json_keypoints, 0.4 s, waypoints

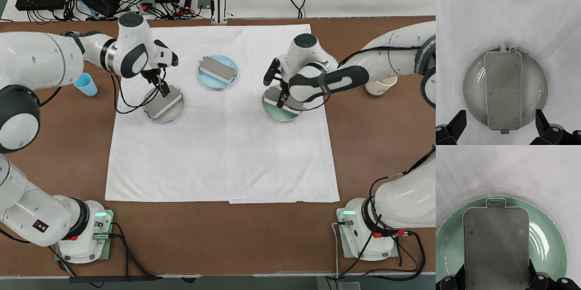R 494 -262 37, -1 0 -100, 89 -45 -1, 71. L 500 265 128, -1 0 -100, -73 -68 0, 89. Camera -95 18 1033, 36 1 -93, -1 -100 -1
{"right": {"points": [495.4, -261.6, 156.9, 453.3, -241.0, 37.5, 534.2, -282.1, 36.3]}, "left": {"points": [500.6, 264.8, 247.7, 459.9, 227.9, 127.9, 539.8, 301.8, 127.5]}}

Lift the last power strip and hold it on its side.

{"right": {"points": [498.9, -266.2, 145.7, 477.1, -255.0, 25.6, 521.8, -278.5, 25.9]}, "left": {"points": [499.4, 263.9, 248.2, 459.0, 227.1, 128.4, 538.6, 301.3, 128.1]}}
